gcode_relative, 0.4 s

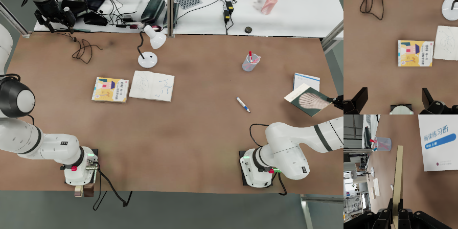R 337 -958 181, 35 81 -48, -21 -43 -88, 11. L 514 506 493, -9 -1 -100, -5 -100 1, 89. Camera -180 -2 1216, 37 -1 -93, 1 -100 2

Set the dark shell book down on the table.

T1 G91 G1 X-27.1 Y26.2 Z-39.4 A-1.1 B0.9 C13.2 S0.3
